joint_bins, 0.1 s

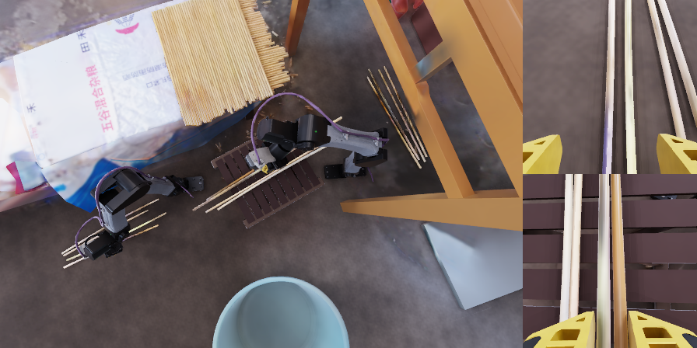R joints 80 103 122 -79 -24 -28, 8 8 315, -32 52 -80, 90 43 -7, 16. L joints 134 92 42 6 17 15, -244 721 70, -27 69 -67, 93 37 0, 55. Camera -114 26 1028, 13 -1 -99, -9 -100 0

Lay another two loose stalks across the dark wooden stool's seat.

128 129 129 128 129 129 0 128 128 128 128 128 128 150
